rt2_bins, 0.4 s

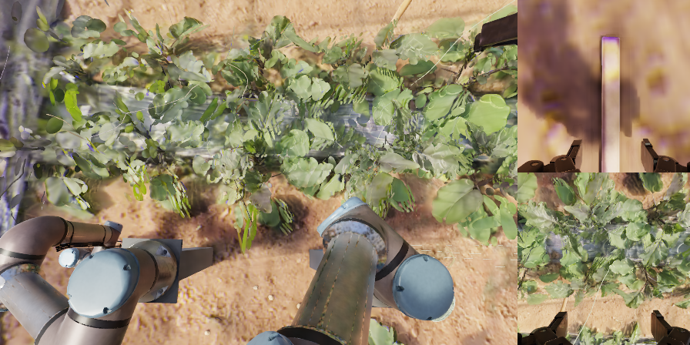R 369 -358 1133, 48 -1 -88, -2 100 -2, 88. L 1 783 25, 0 0 -100, -98 19 0, 62. Camera 75 3 1470, 25 1 -97, 2 -100 -1

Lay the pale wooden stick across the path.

0 128 128 128 128 128 128 0 128 128 122 128 128 128 134
